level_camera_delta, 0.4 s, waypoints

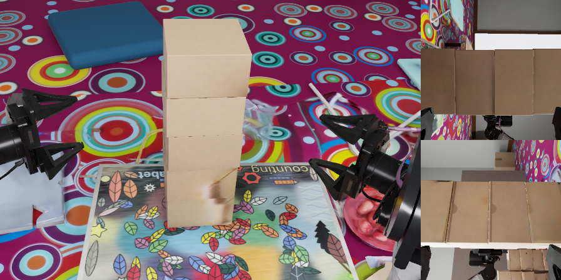R 211 492 617, -77 0 64, 0 100 1, 88. L -204 495 641, 84 0 54, -1 -100 1, 89. Camera 714, 3 63 78, 100 -5 0

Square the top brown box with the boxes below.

R503502502499502501501 L496501498500499500501
